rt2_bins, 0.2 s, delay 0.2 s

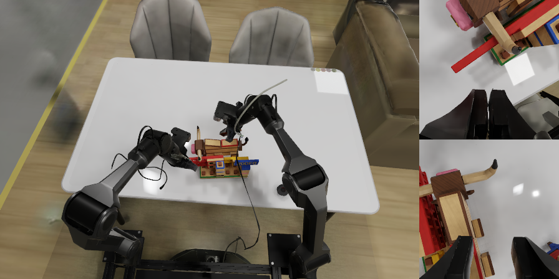R 417 -8 173, 15 44 -89, 98 -20 6, 33. L 275 130 137, 15 -25 -96, -49 -86 15, 0. Camera -101 13 960, 51 4 -86, 7 -100 0

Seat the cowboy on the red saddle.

0 134 119 134 127 128 101 169 128 128 128 128 129 129 255
